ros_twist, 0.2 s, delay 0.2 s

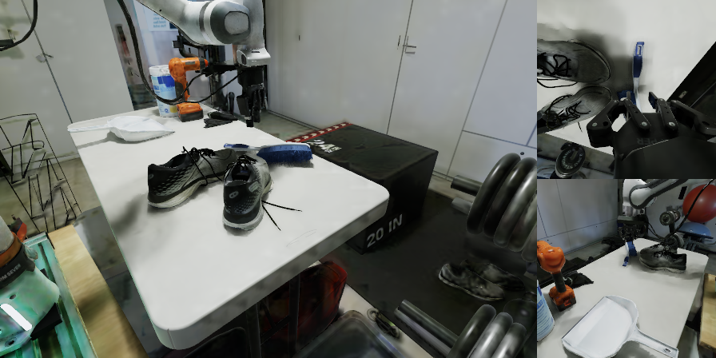R 667 44 114, 0 -1 -100, 93 38 0, 45. Camera 134 -600 403, 58 63 -51, 73 -69 -3

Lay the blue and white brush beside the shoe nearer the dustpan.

twist: {linear: {x: 0.000, y: -0.002, z: -0.001}, angular: {x: 0.00, y: 0.00, z: 0.00}}
gripper: {position: 0.045}
